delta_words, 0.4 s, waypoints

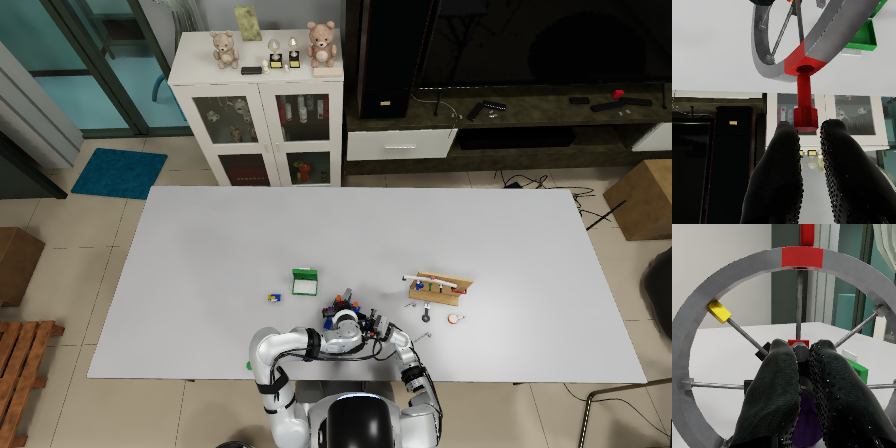R 40 1020 263, -89 -27 37, 39 0 92, 9. L 18 925 271, -9 73 68, -99 0 -13, 12. Camera 1169, 0 87 49, 100 0 0

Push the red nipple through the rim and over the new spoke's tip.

R right 0 close 9 L left 1 down 11 tipaway 0 close 12
